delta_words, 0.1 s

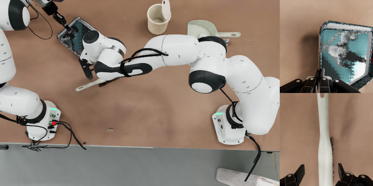R -177 1082 401, 2 99 -11, -46 10 88, 70. L -444 1129 745, 46 80 -38, 62 -60 -51, 6. Camera 1175, 1 96 27, 100 -1 0

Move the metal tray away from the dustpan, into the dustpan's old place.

R left 9 down 16 tipleft 1 L down 3 tipaway 0 close 6
